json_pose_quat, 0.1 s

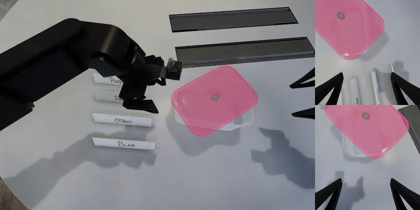R 439 -360 188, 14 52 -84, 97 -26 0, 79. L 451 -8 187, -14 -52 -84, -97 26 0, 78. Camera 271 2 562, 39 -2 -92, -1 -100 2
{"right": {"position": [0.439, -0.360, 0.188], "rotation": [0.172, -0.762, -0.584, -0.221], "gripper": 0.079}, "left": {"position": [0.451, -0.008, 0.187], "rotation": [0.223, 0.585, -0.761, 0.172], "gripper": 0.078}}

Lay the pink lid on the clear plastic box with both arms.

{"done": true}
